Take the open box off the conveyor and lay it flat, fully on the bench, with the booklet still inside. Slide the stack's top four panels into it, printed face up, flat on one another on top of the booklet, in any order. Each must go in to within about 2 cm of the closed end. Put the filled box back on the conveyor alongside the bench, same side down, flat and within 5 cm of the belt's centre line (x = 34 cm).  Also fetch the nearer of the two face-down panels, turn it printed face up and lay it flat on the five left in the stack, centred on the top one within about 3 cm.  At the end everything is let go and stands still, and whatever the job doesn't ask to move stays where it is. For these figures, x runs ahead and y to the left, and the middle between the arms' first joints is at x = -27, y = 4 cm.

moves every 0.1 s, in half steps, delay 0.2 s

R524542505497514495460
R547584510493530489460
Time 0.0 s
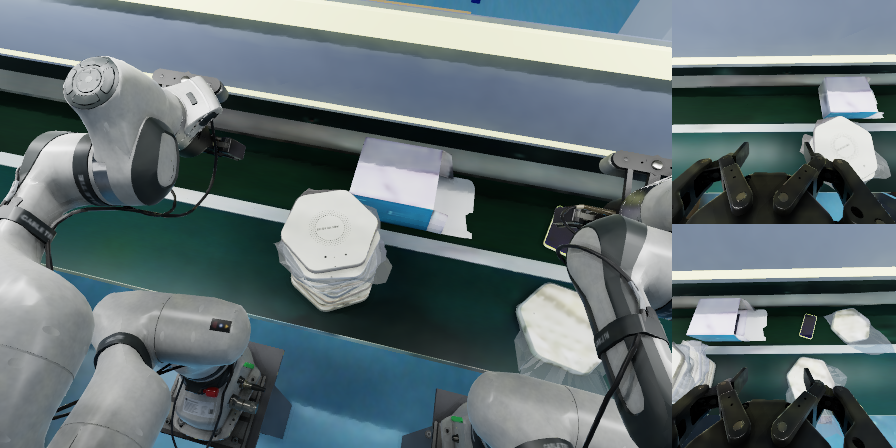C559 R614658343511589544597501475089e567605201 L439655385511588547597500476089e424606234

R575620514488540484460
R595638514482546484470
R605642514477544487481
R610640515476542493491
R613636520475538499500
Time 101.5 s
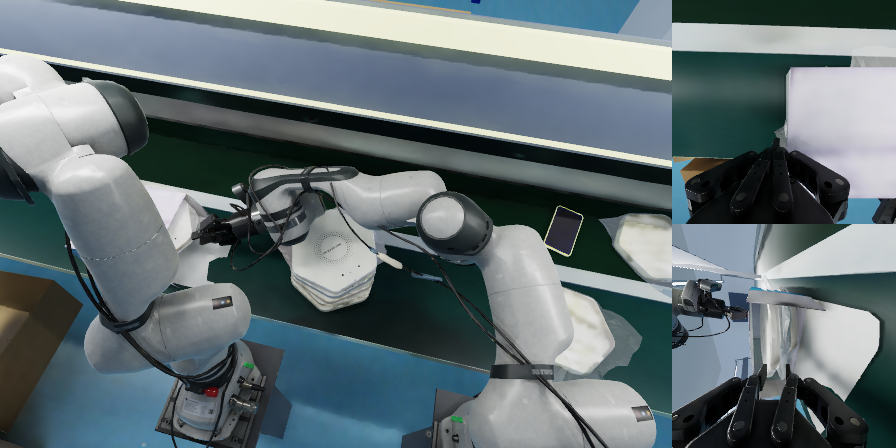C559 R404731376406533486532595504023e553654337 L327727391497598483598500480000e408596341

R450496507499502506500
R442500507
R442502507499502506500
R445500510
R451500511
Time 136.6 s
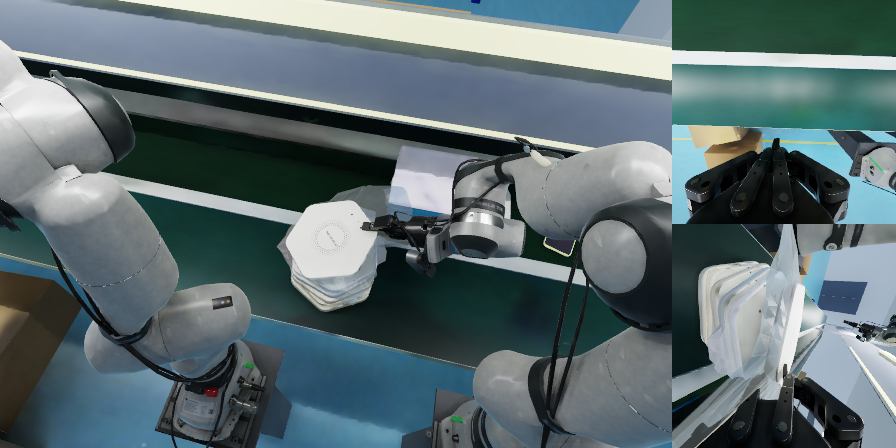C559 R517714374416544531452413491026e586584293 L319677393497598483598500480000e411587327

R553518472502498479519
R576508465501498485511
R597504458501498487500
R586500463500500492500
R585486459
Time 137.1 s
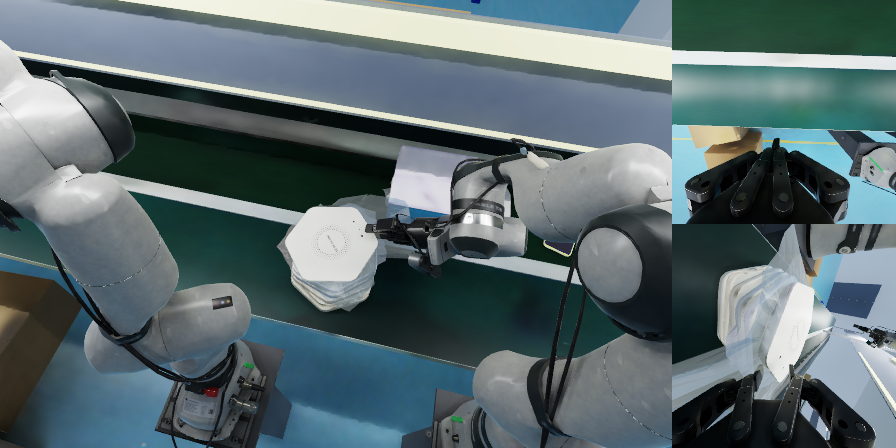C559 R524716373419549532445417490045e585583290 L319677393497598483598500480000e411587327

R584476455
R588468452
R574472455
R564472457
R554476457495498497500
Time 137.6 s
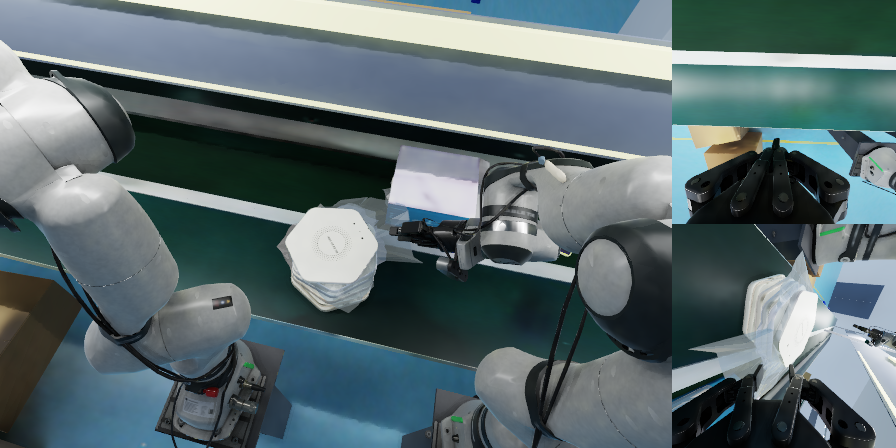C559 R538712370419549533445417489045e582581283 L319677393497598483598500480000e411587327

R549478461495498497500
R545480463495498497500
R541484464495500497500
R535488466493500497500
R530492467493500497500
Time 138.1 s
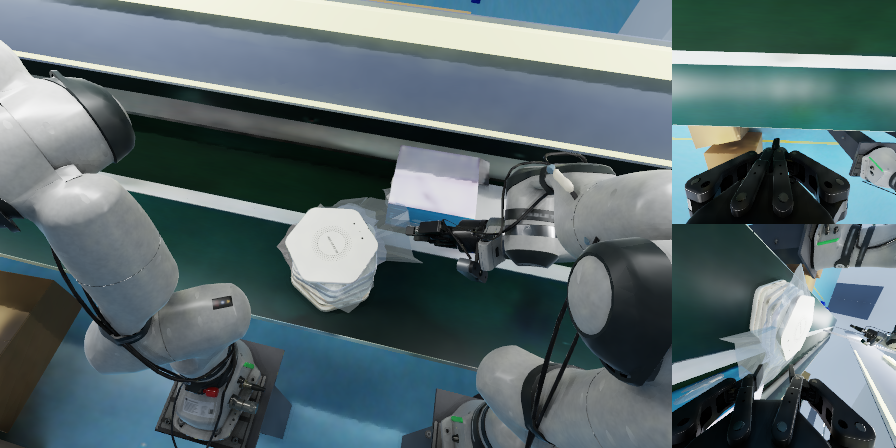C559 R546708367419549533445417488045e578579277 L319677393497598483598500480000e411587327

R528492469493500497500
R528494469495500497500
R528494471
R525496472
R519498473493500497500
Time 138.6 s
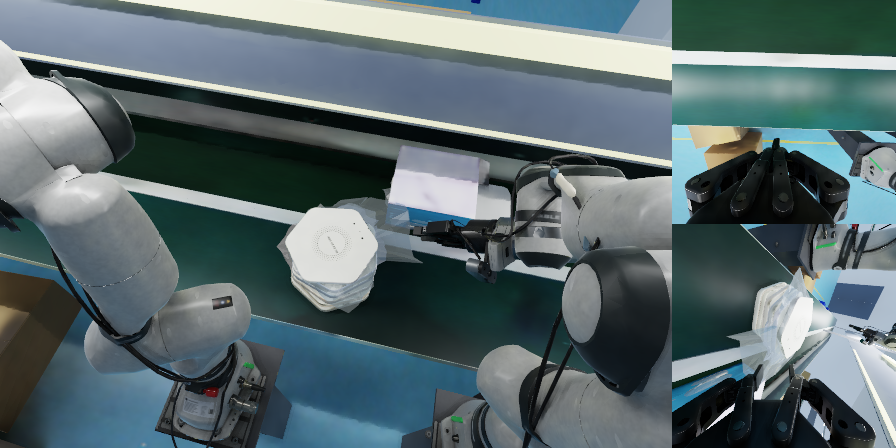C559 R549706366420549533444418488045e576579274 L319677393497598483598500480000e411587327

R515500474493500497500
R511502475494498499500
R511504475494498499500
R511504475
R510504481
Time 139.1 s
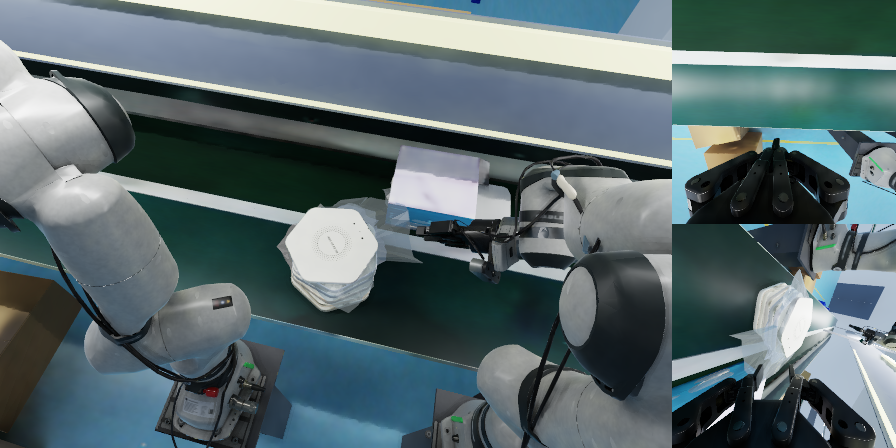C559 R550705365419550532444418488045e575579273 L319677393497598483598500480000e411587327

R507502486
R503500493
hold
hold
hold
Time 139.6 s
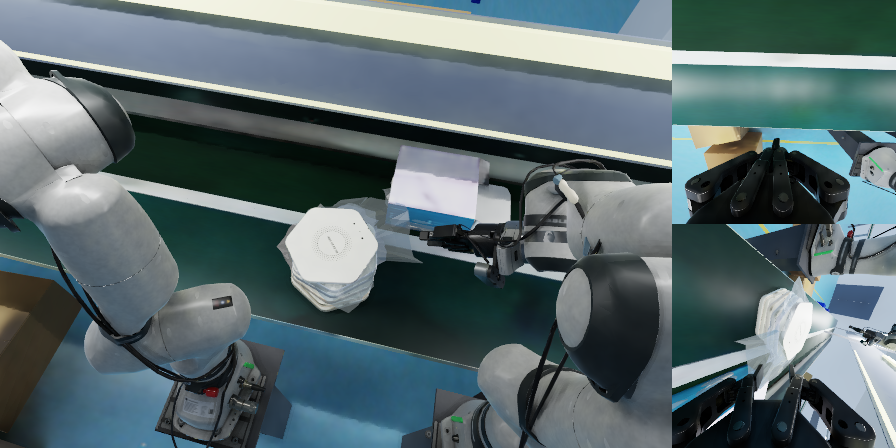C559 R552705363420551531444418490045e574579272 L319677393497598483598500480000e411587327

hold
hold
hold
hold
hold
